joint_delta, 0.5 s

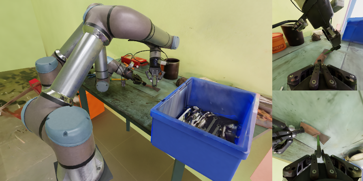R joints 114 -41 60 -78 -106 155, 568 8 56, -33 -46 -82, 81 -59 0, 20. L joints 62 -44 134 -238 -97 -175, 561 112 17, 68 -51 -53, -60 -80 -1, 0. Camera -23 -685 503, 48 74 -48, 84 -54 1

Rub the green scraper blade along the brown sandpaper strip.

R489508492518484497480 L500500500500500500499
